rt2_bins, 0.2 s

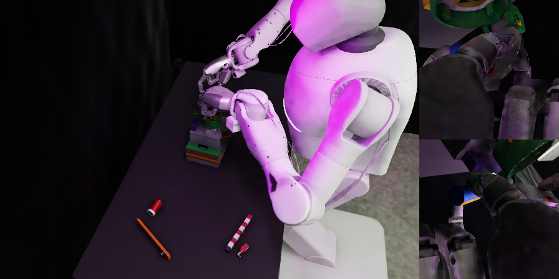R 462 -98 180, 10 60 -79, -99 13 -3, 15, tips -45 -82 197, -44 -104 196, -28 -77 98, -6 -78 91, 12 -85 82. L 446 31 220, 53 -16 -84, 85 0 53, 4, tips -41 90 190, -42 101 190, -26 79 99, -6 81 93, 13 87 83. Camera 227 890 994, 16 -67 -72, -97 -22 0

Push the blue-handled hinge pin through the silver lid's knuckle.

0 128 130 128 127 130 129 255 128 128 128 128 128 128 128 128 128 128 128 128 128 128 128 128 128 128 128 128 128 255 128 128 128 128 128 128 128 128 128 128 128 128 128 128 128
